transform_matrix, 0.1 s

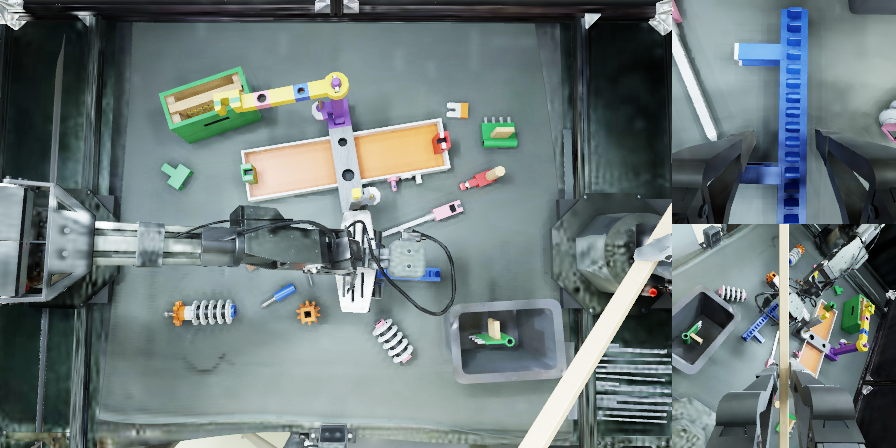R -6 -297 337, -2 68 -73, 72 51 46, 8. L -28 -76 19, -13 -49 -86, -99 2 14, 47. Camera -5 -7 717, 7 1 -100, 1 -100 0
right matrix: -0.690 0.724 -0.018 -0.006 0.519 0.512 0.685 -0.297 0.505 0.463 -0.729 0.337; gripper: 0.008
left matrix: 0.048 -0.990 -0.129 -0.028 -0.869 0.022 -0.495 -0.076 0.493 0.136 -0.859 0.019; gripper: 0.047

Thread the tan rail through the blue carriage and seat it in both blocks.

right matrix: -0.695 0.718 -0.014 -0.004 0.519 0.516 0.681 -0.293 0.497 0.466 -0.732 0.337; gripper: 0.000
left matrix: 0.042 -0.990 -0.136 -0.034 -0.870 0.031 -0.493 -0.077 0.492 0.138 -0.860 0.014; gripper: 0.048
